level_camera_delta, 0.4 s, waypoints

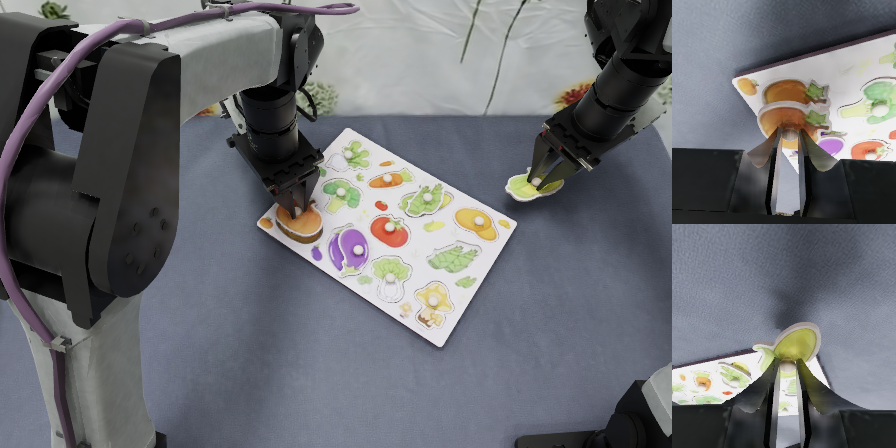R 300 516 379, 0 100 4, 54 4 -84, 13. L -37 535 339, 0 100 2, 82 -2 57, 13. Camera 584, 3 86 50, 100 -4 0

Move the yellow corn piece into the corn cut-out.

R507512501496498500487 L500515504501503503487
